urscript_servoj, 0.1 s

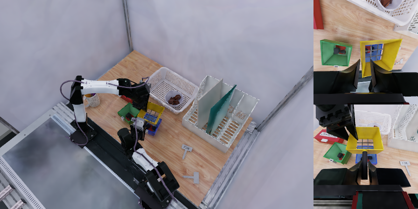R joints 76 70 32 10 58 24, 207 -47 164, 94 25 -25, 26 -97 0, 17. L joints -43 101 92 -56 -12 -58, 300 30 172, 42 -13 -90, 23 -94 24, 28. Camera -169 -454 1235, 43 35 -84, 63 -78 0
servoj([1.3186, 1.2191, 0.5641, 0.1739, 1.0141, 0.4126]) # right
rq_move(203) # right
servoj([-0.7577, 1.7584, 1.6019, -0.9860, -0.2047, -1.0044]) # left
rq_move(169) # left

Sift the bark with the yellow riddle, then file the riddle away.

servoj([1.3209, 1.2135, 0.5673, 0.1692, 1.0249, 0.4208]) # right
rq_move(255) # right
servoj([-0.7544, 1.7574, 1.5898, -0.9888, -0.1925, -1.0055]) # left
rq_move(165) # left
